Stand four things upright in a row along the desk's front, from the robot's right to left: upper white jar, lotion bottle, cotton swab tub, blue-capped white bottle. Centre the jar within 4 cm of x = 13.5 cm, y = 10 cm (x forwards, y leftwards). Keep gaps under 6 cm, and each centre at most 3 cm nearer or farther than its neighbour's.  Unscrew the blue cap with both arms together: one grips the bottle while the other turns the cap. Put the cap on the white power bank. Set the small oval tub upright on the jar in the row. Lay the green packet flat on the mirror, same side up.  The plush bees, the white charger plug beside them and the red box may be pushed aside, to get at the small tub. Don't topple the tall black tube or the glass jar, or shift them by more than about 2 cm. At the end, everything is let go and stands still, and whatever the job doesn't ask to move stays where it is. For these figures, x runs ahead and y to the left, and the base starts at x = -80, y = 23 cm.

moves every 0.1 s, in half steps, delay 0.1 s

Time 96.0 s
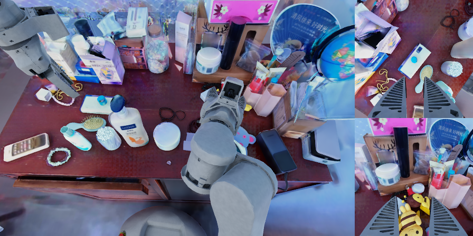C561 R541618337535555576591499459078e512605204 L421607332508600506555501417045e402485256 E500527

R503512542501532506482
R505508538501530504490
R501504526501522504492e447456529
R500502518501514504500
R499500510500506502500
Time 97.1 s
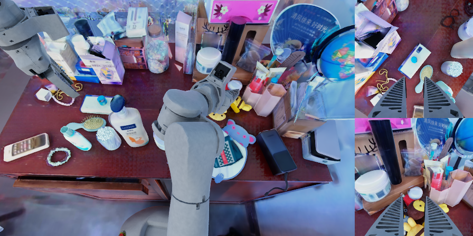C561 R543621346551558564577502437052e495594214 L421607332508600506555501417045e402485256 E500527

hold
hold
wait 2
R509514511
R517528522498498496500
R525540535498496496500
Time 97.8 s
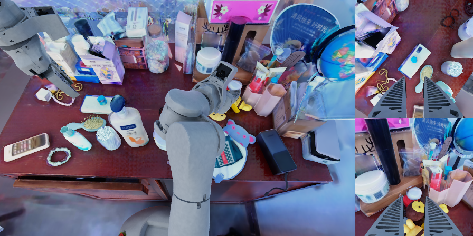C561 R545624347551558564577501437052e496594215 L421607332508600506555501417045e402485256 E500527

R529542541
R524532531e512494519
R515522522e504494514
R506516517
R506514515
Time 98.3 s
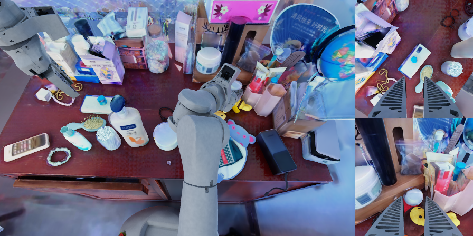C561 R550631354551558564578500437052e500593218 L421607332508600506555501417045e402485256 E500527

R506506511500498498479
R503502506500498498479
R501498504500500498485
R498498502500500500485
R496498502500498500485
